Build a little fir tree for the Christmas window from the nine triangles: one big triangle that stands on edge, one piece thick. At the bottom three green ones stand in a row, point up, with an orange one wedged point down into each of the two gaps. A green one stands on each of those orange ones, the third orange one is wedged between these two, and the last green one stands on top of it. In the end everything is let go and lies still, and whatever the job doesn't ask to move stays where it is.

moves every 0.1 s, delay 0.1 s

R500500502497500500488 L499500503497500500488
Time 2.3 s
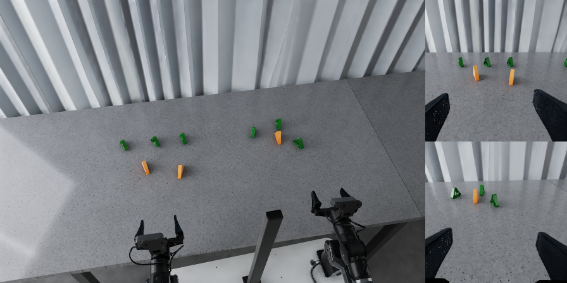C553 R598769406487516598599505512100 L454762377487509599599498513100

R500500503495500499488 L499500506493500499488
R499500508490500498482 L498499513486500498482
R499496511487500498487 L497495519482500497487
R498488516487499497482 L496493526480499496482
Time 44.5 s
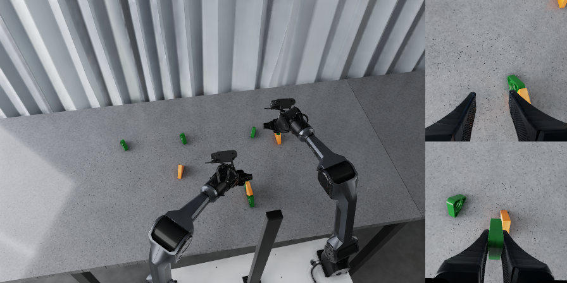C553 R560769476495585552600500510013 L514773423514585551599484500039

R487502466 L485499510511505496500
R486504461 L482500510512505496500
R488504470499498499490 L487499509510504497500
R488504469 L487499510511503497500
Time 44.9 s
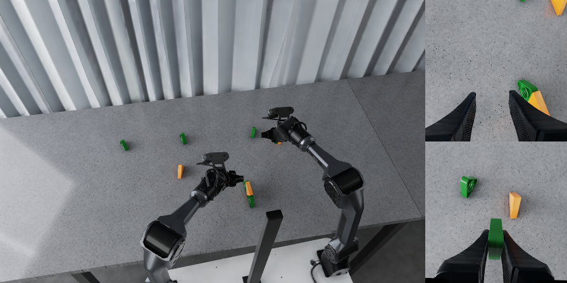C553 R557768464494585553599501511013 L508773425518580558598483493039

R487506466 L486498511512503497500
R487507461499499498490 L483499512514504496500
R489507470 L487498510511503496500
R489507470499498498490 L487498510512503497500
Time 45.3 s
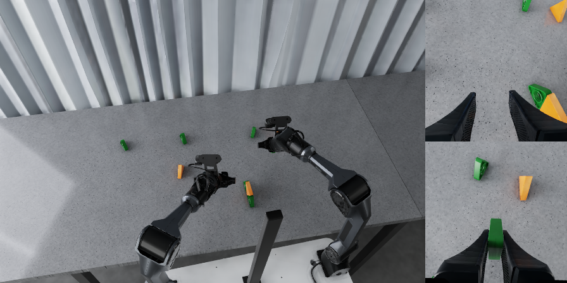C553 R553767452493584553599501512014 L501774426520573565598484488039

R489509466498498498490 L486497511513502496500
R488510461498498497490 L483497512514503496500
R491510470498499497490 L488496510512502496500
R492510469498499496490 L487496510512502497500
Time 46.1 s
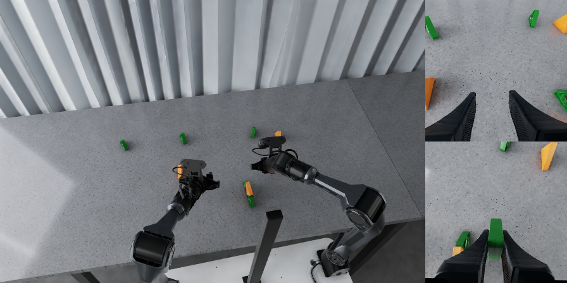C553 R544766429487584553599505516014 L489775430523559578597489480039

R495513467498500493490 L483494512514500497500
R494514461498500493490 L479494513515499497500
R497513470498500493490 L485495511513499497500
R498513471498500492490 L485497511513499498500
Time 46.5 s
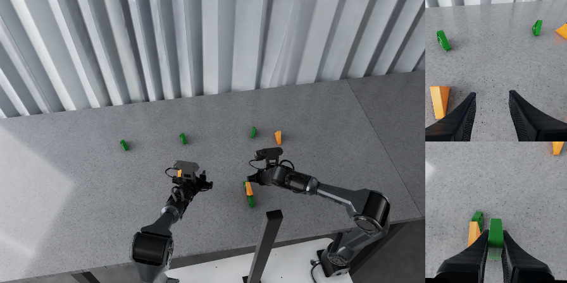C553 R540766416485584552598506518014 L482774432523549584597494477039

R497514468499500492490 L481498512514498498500
R496515463499500491490 L476498513515497497500
R499514472499501491490 L481496511513497497500
R500520475500501491490 L476495512514496497500
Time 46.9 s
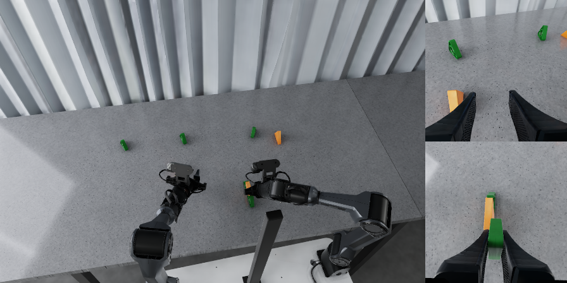C553 R536767404484584551598507520014 L476775434521540589597498478039

R500526474501501491490 L469496514515495498500
R501526477501501491490 L471496513514495498500
R504531487501501490490 L478498510510495498500
R506535497502501490490 L484499508507496497500
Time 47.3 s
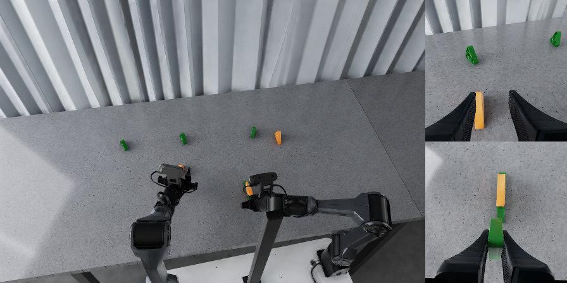C553 R534770396482585550598508520014 L468776436518534592598501481039

R507537501502501490490 L487500506506496497500
R506535502502501490490 L488499506505496496500
R507528504502501489490 L491497505506496496500
R508525505503501489490 L493496505506497496500
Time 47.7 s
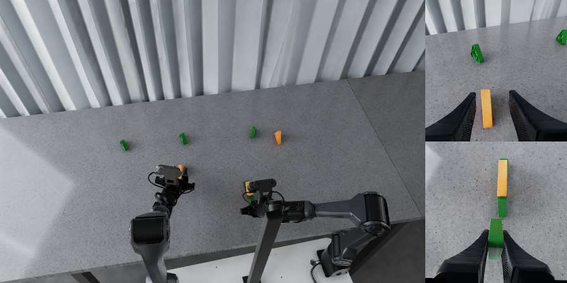C553 R534777395482585550598509520014 L466779436517534593598501482039

R509524505503500489490 L494495504506497496500
R509524505503500489490 L494495504505497496500
R509524505502500489490 L495495504505497496500
R509524505502501489490 L495495504505497496500
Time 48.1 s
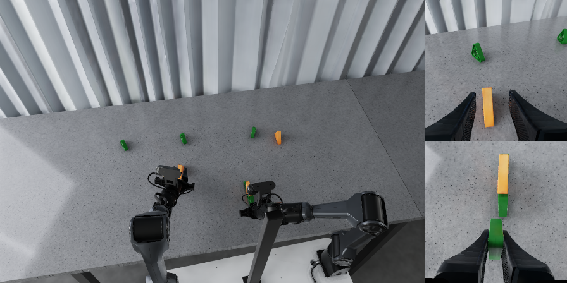C553 R534780395482585550598508520014 L466779437517534593598501482039

R510524504502501489490 L495495504505497496500
R511523505503501489490 L495494504506497496500
R511520505503501489490 L495494504506497496500
R511517505503501489490 L495493504506497496500
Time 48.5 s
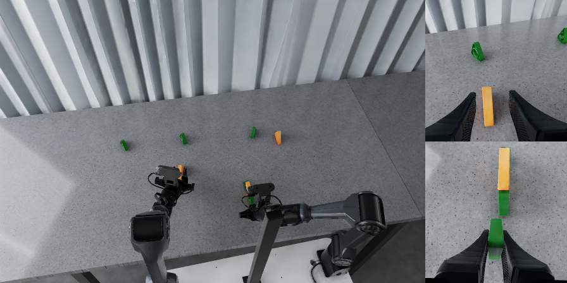C553 R533783395482585550598509520013 L466780437517533593598501482039

R511515505502500489490 L495493504505497497500
R511515505502500489490 L496494503504498498500
R511515505502500489490 L498496502
R512515505502501488490 L500498500
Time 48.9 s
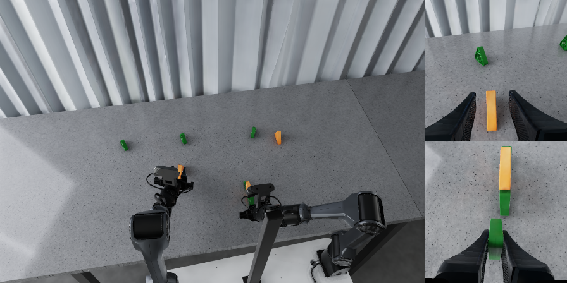C553 R533784395483585550598508520013 L465778438515529594599499484039

R510511504502501490490
R508506503502501493490
R505502502501500496490
R503501501
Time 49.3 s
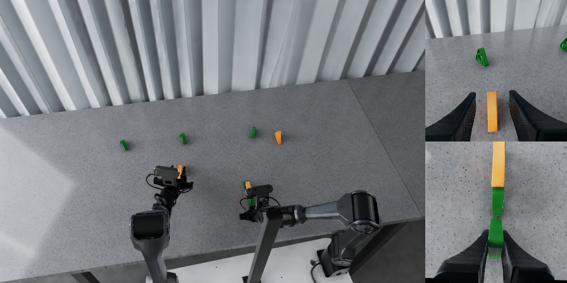C553 R535787396489585552598500520013 L465778438515529595599499484039

hold
hold
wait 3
R500503498 L500507504
R500505496 L501514508
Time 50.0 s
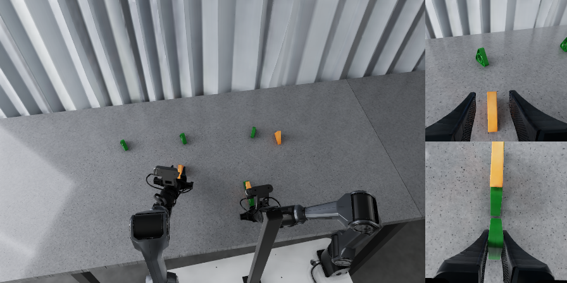C553 R536787396490585552598499520013 L465779438515529595599499484039

R500504497 L501511507
R499504497500500501504 L501509509
R498505498 L502506510
R498505498500500501490 L503507511
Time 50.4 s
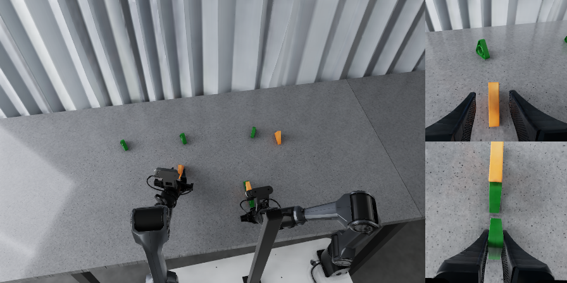C553 R536788395491585552598498521014 L464785439514531594599499485039

R497504498 L503502509
R497503499500500502507 L503501508
R497503499 L503500508
R497503499 L504501509
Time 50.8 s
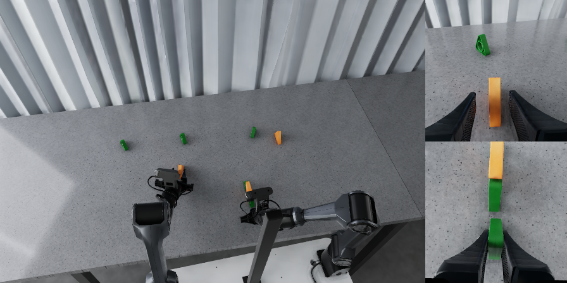C553 R536789395491585552598498521014 L464788440514531594599499485039

R497503499 L504501509
R498502499 L503500508
R498502499 L503499508
R498502499 L503497506
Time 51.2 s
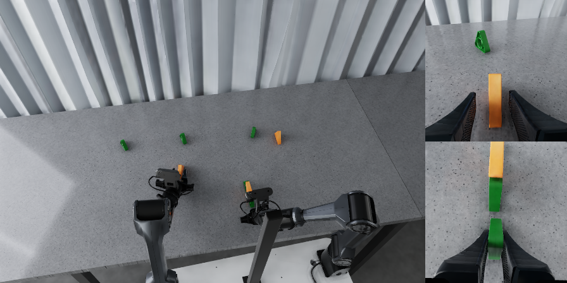C553 R536790395491585552598498521014 L465790442514531594599499485039

R497501499 L503495506
R497501499 L503494505
R498500499 L503493505
R498500499 L503493504
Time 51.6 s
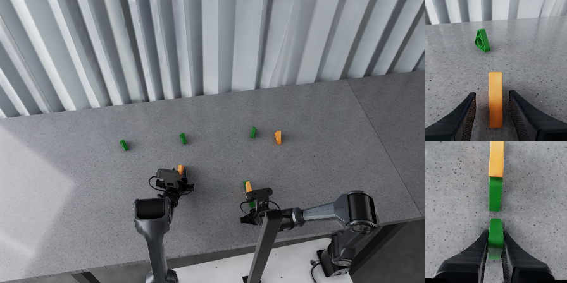C553 R536790395490585552598499521014 L465790442514531594599499485039

L503493504
L503494503
L502496502
L501497501
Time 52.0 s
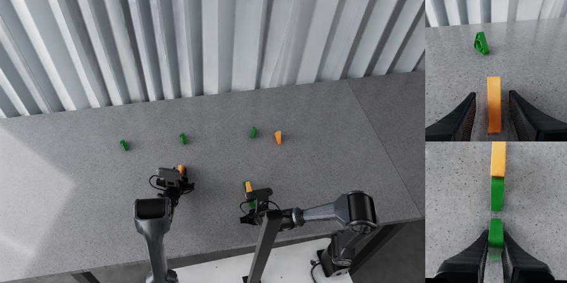C553 R536790395490585552598499521014 L465789443515529594599499485039

L500498501
hold
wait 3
R500500500500500500526 L500499500500500500460
R500500500500500500526 L500499500500500500460
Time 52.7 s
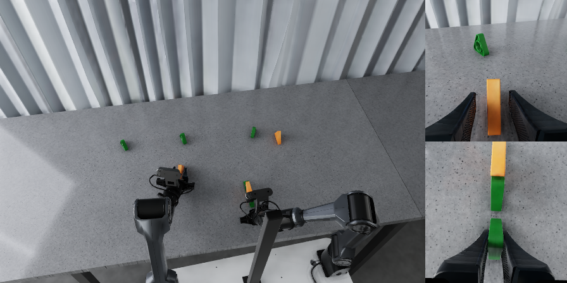C553 R536790395490585552598499521025 L465789443515529595599499485024

R500500500500500500515 L500499500500500500476
L500499500500500500488
L500500500500500500487
L500500500500500500487
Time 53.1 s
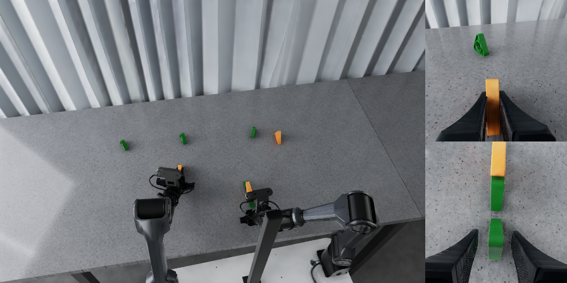C553 R536790395490585552598499521039 L465789443515529595599499485013

hold
R500489500
R500479500
R500466504
R501457507
R502465507500502500500
R504472517500503500500 L500491500501500500490
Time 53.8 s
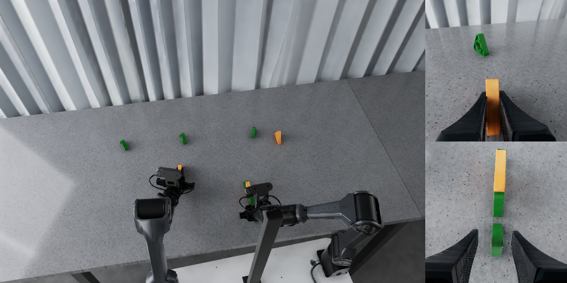C553 R535780396490584553598499521039 L465789443515529595599499485013

R504476528500504500500 L500482500503500500490
R503479530500504501500 L500482500
R503483534500503501500 L505483497500500499490
R503488538500503501500 L509483494498501498490
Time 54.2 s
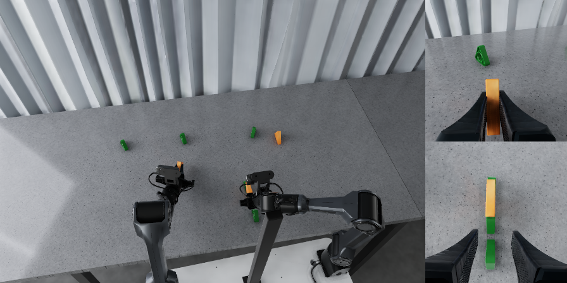C553 R536774405492584553599499516039 L465782443515525596599500485013

R502490542501504501500 L512482493497501496490
R499492530 L508490494496500497490
R497493531 L515494490492501496490
R496492537501501503500 L522494486489502494490
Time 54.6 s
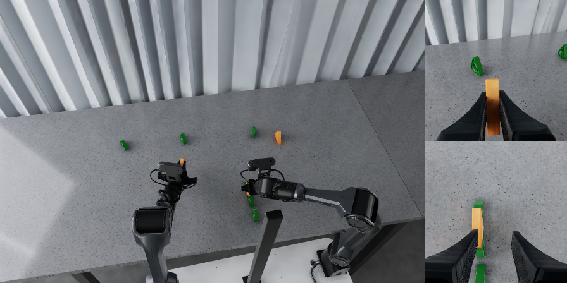C553 R538773416497584553599497512039 L469776441517526595599498483013

R497491544501502503500 L527492483486502493490
R496492533501502504500 L519497487489501494490
R496492533502502504500 L520501487487500495490
R496491538502502504500 L524502485486501495490
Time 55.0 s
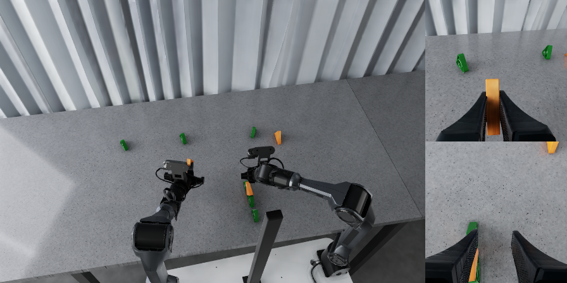C553 R539772428499585553600496508039 L477772437521535591598490481013

R496489545502502504500 L529501482484501494490
R496489534502501504500 L520503487487500495490
R496488534503501505500 L520505486486500496490
R496487538503501505500 L523505485484499496490
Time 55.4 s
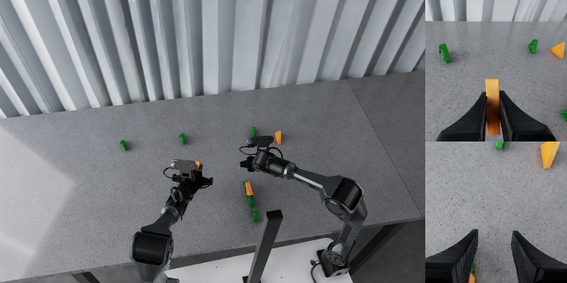C553 R539773439502585553600495504039 L486770433525544586597483481013

R496486545503502505500 L529504482482500496490
R496486535503501505500 L521506486486499498490
R497485535503501505505 L519507485485499498490
R498483538504502505505 L522507484484499499490
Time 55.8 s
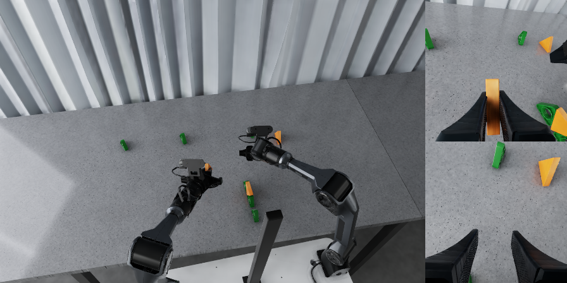C553 R539773451503585553600496501042 L494768428527554580596476483013

R499482544504503505500 L527506481482499499490
R499482534504502505500 L519507485485498499490
R499481534504502505500 L518508484485497500490
R499479538504502505500 L521507483483497502490
